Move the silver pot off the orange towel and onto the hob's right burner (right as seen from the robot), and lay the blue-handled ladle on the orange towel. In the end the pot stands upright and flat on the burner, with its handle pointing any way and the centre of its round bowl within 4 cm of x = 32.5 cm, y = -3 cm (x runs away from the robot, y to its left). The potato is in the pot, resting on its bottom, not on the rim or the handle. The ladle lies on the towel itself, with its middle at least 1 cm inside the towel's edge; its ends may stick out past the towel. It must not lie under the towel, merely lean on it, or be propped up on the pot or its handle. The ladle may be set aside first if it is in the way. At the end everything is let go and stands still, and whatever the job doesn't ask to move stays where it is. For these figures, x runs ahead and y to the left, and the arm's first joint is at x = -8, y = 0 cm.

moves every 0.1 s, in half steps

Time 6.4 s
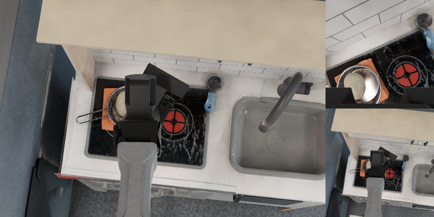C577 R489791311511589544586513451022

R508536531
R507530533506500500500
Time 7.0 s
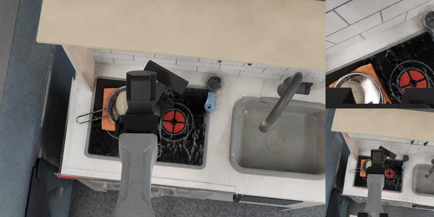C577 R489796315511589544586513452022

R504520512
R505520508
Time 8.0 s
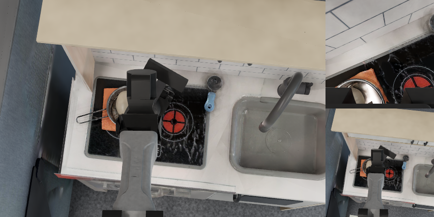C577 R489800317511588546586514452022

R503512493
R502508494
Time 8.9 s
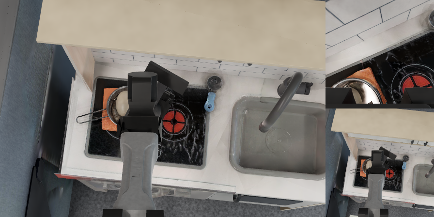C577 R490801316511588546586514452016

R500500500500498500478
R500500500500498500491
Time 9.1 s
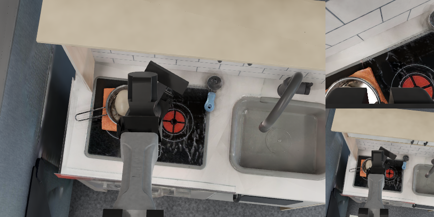C577 R490801316511588546587514452004

hold
hold
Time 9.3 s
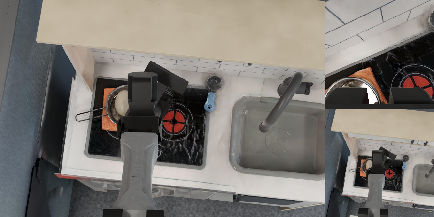C577 R490801316511588546587514452004

hold
R500482500
R500466500
R500440500
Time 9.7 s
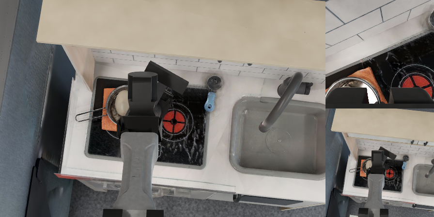C577 R490801316511589545587513452004

R500416500
R500420506
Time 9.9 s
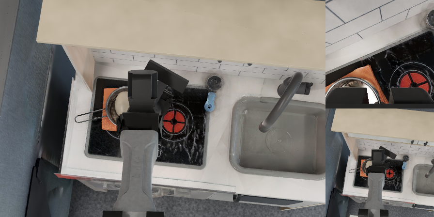C577 R490799315511590543587512452004

R501432509506502500497
R500452506506500500497
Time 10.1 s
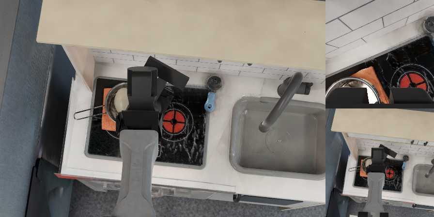C577 R490795316511589544587513452004

R499464502
R499466504
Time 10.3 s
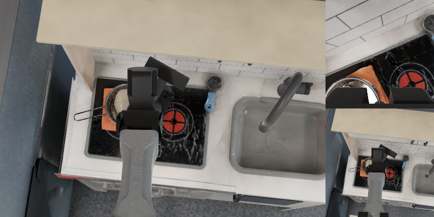C577 R490795315511590543587512452004

R499464508506500500497
R500466511509502499497
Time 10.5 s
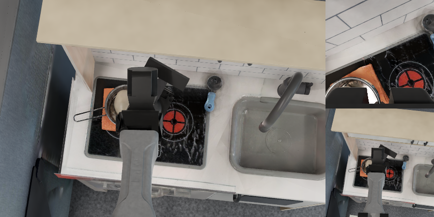C577 R490793315511590543587512452004

R500470513509500499497
R499484508
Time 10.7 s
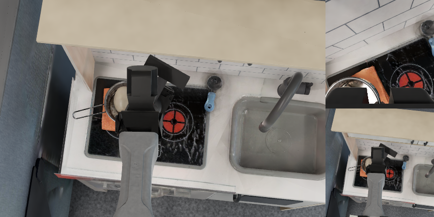C577 R490790316511588545587514452004

R499496504
R497506501
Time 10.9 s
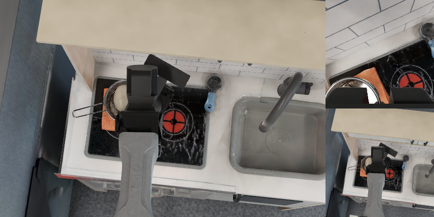C577 R490790316511588546587514452004

R498506499
R498506499
R500506500
R500506500
R500506500
R500506500
R500506500
R500506500
R500506500
R500506500
R500506500
R500506500
R498504499
R498506499
R501504498
R501504498
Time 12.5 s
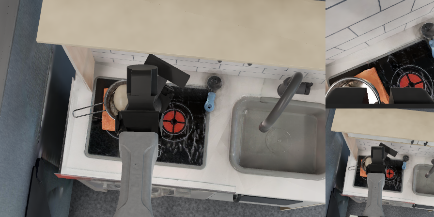C577 R490790316511588546587514452004

hold
hold
R527494495500488500497
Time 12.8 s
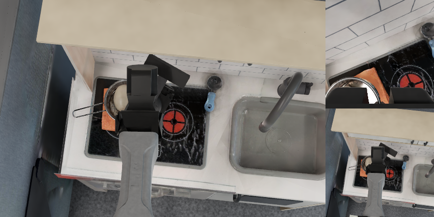C577 R490790316511588546587514453004

R557488491500474500497
R561488491500474500497
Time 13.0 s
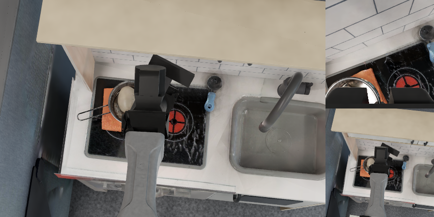C577 R495790316509588546589514456004

R570496490500470500497
R563502491502464501497
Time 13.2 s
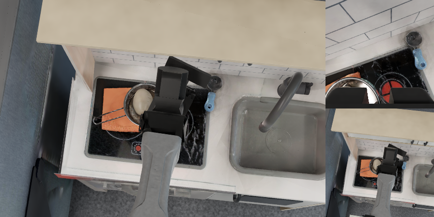C577 R502790315508589546591513460004

R565510492502458501497
R544510495502464501497
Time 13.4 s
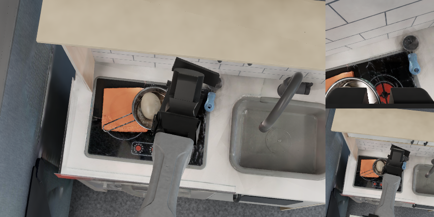C577 R507792314504589546593513467004

R544518497502466501497
R536518501502466501497
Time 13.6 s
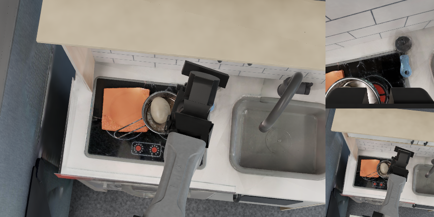C577 R512794312501589545595513472004

R533520504504466501497
R531516503504470501497
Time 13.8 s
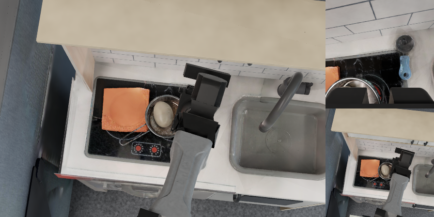C577 R514797312497590544597514479004

R527504508506476500497
R515502512508482501497
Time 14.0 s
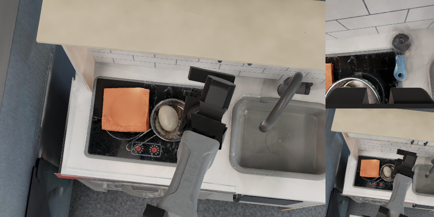C577 R517798311495590544598514483004

R504502517508486501497
R501506515506490500497
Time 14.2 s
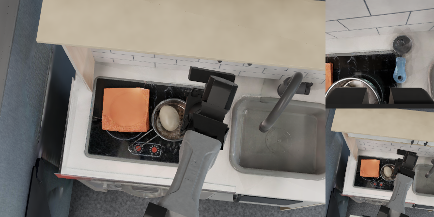C577 R517799312494589545598514486004

R498510512504494500497
R497510507
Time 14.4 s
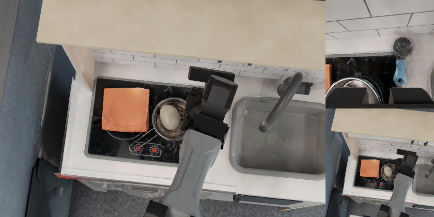C577 R517800312494589546598514487004

R498512506
R498518499
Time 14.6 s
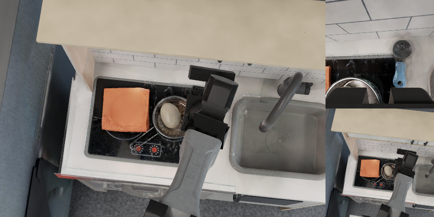C577 R518800313494588547598513487004

R495518496
R494514493
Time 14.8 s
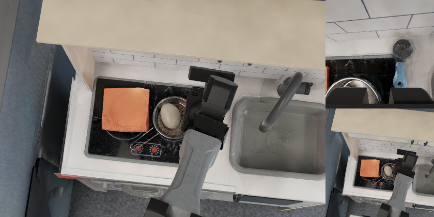C577 R518801313494588547598513487004

R495508496
R497504497
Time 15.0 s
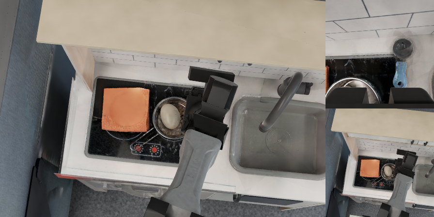C577 R517802313494588547598513487004

R495504496
R495504496
R496504494
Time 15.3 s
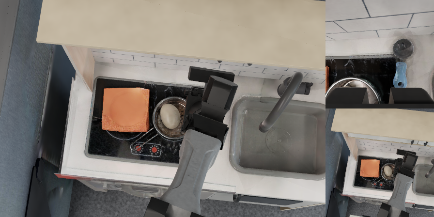C577 R517802313494588547598514488004

R498504495
R498502495
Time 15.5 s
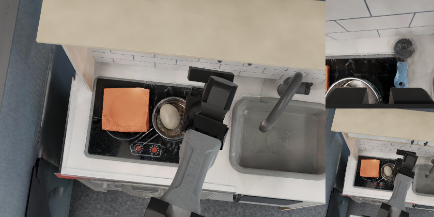C577 R517802313493588547598514488004

R497502497
R497502497
R499502497
R500502496
R501502496
R500502496
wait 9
R501500496499500502518
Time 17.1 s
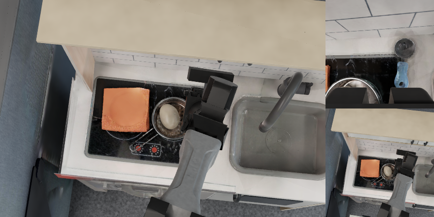C577 R517802313493588547598514488004

R503500497499500502518
R505472498499500502516
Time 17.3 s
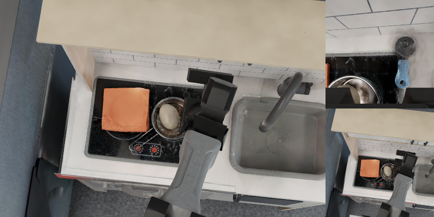C577 R517803312492589546598515489023

R512440502
R526414516516506491500
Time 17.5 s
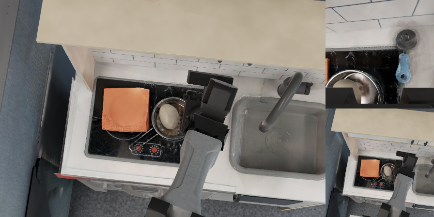C577 R516802310491590543598516488020

R539394534532512482505
R543406539539514476511
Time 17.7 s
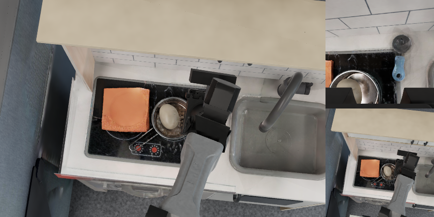C577 R517798310493589545598514488021

R542430541539516476510
R541458539533516480500
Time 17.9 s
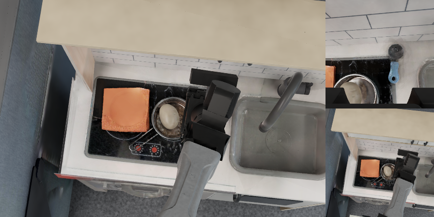C577 R519793312498585553599510487031

R536472535527516485500
R537466537530516481500
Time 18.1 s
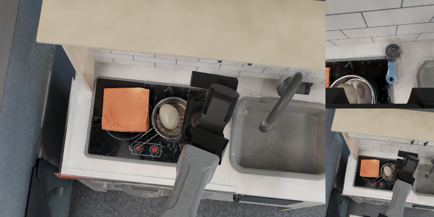C577 R520795312502583555599508485031

R540456543536518479500
R541448545541518477500
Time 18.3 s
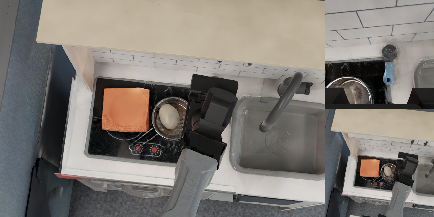C577 R521796312506581559598506483031

R536444546537516480500
R531444543531512486500
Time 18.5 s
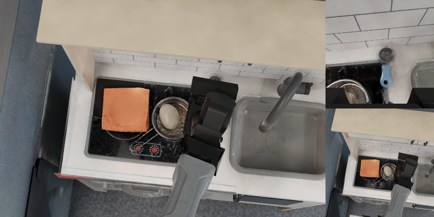C577 R523796313510578562598503481031

R526446540526510488500
R522448534521508491500
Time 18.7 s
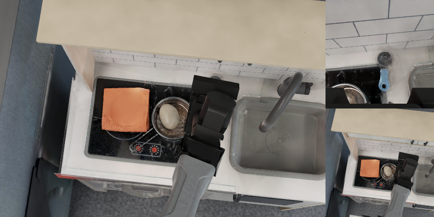C577 R523795314511576564598503480031

R517452528517508494500
R517454523515506495500
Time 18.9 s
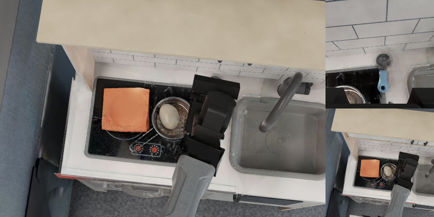C577 R524794315512575565598502479031

R513458522515506495500
R509468521510504495500
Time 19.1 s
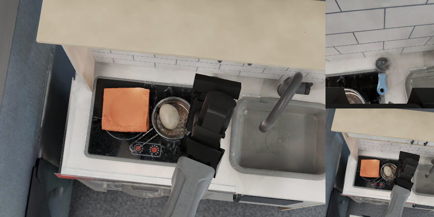C577 R525791316514572567597502478031

R507478515508502496500
R505488508
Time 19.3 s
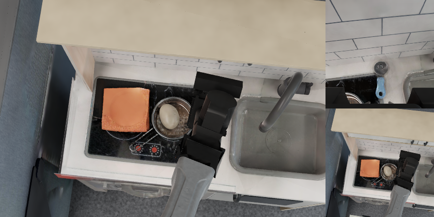C577 R525790317516571569597501477031

R503496503
hold
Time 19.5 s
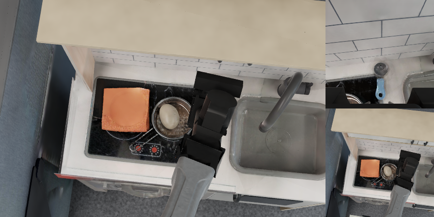C577 R526789317516570569597501477031

hold
R505514521500502500500
R511528540499504502500
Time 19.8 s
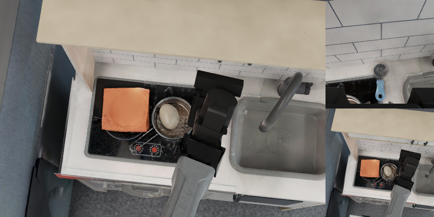C577 R526789319516569570597501476031

R513544550497506501500
R511560545495506502500
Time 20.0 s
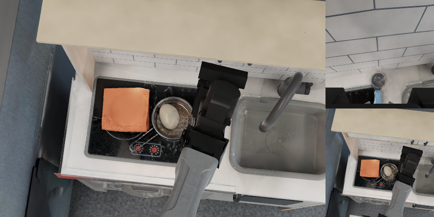C577 R528790324518568571597501475031

R504566529492504504500
R501556522493504502500
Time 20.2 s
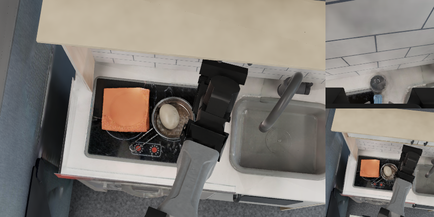C577 R529794326518570569596501473031

R501548515
R499544508
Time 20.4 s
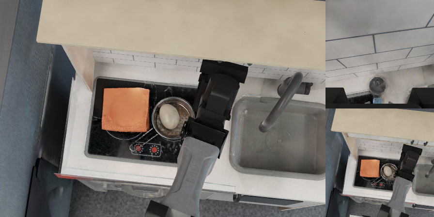C577 R529795327519569569596501473031

R497544503
R496548499
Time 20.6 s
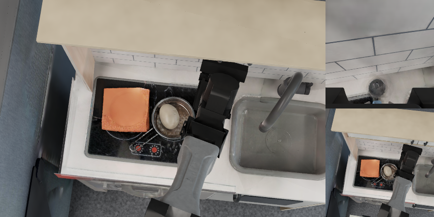C577 R530795328520568570596501472031

R493550495494500504500
R491556490492500504500
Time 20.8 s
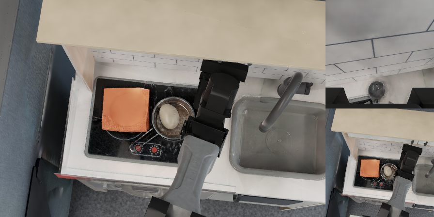C577 R530796329520567571596501472031

R490560488490498505500
R489558485490498505500
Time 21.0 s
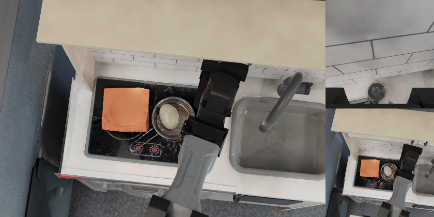C577 R530796329520567571596501472031

R488556481488498504500
R488552481490498505500
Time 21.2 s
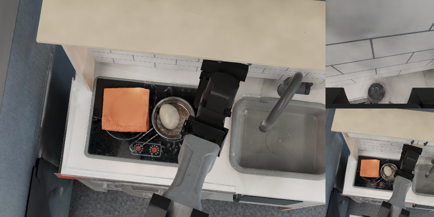C577 R530797330520567571596501472031

R488552481490498505500
R487552478488498504500
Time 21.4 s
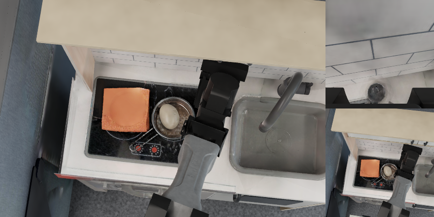C577 R530797330521567572596501472031

R487552478488498504500
R488546481488498504500
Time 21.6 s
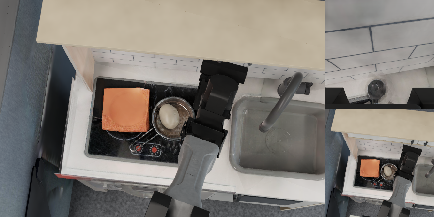C577 R530800328520569570596501472031

R492530486492498504500
R495510496
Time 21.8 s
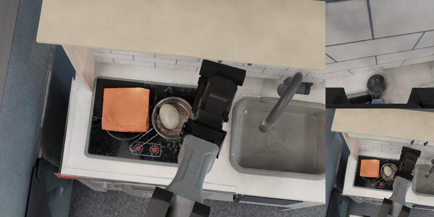C577 R529803327519571568596501472031

hold
hold
hold
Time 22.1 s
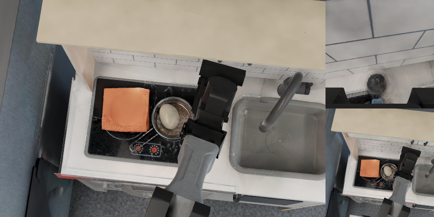C577 R529803327519571568596501472031

R500498500500500500470
R500496500500500500470
